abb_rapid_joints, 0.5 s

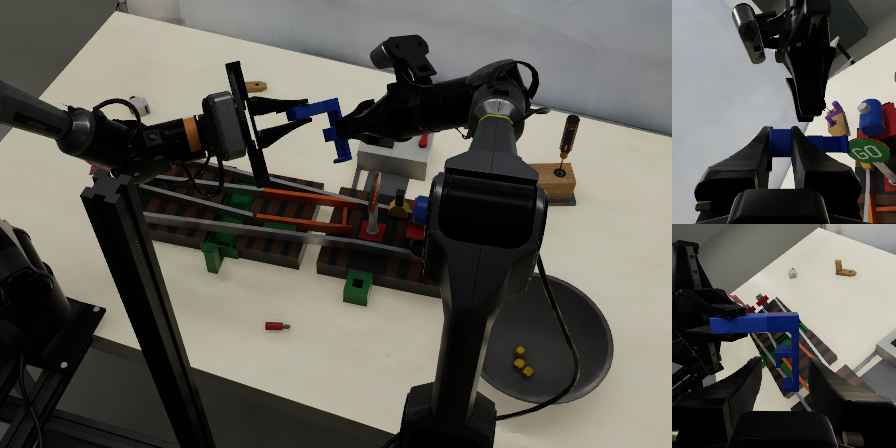R joints 7 97 -71 62 66 -69, 327 -44 252, 7 81 -58, 83 -37 -42, 40. L joints -35 85 -28 22 -56 33, 299 24 270, 64 -76 6, -50 -48 -72, 16. Camera -360 -317 960, 57 25 -78, 40 -92 0
T_ROB_R: MoveAbsJ [7.1,96.9,-70.8,61.6,66.1,-69.1], vmax, fine, tool0;
T_ROB_R: g_MoveTo 39.6;
T_ROB_L: MoveAbsJ [-34.5,84.6,-28.0,22.0,-55.8,33.1], vmax, fine, tool0;
T_ROB_L: g_MoveTo 15.8;

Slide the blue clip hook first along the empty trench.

T_ROB_R: MoveAbsJ [4.5,95.1,-71.7,58.2,64.6,-45.0], vmax, fine, tool0;
T_ROB_R: g_MoveTo 35.2;
T_ROB_L: MoveAbsJ [-38.5,86.7,-39.9,15.4,-27.9,33.9], vmax, fine, tool0;
T_ROB_L: g_MoveTo 0.0;
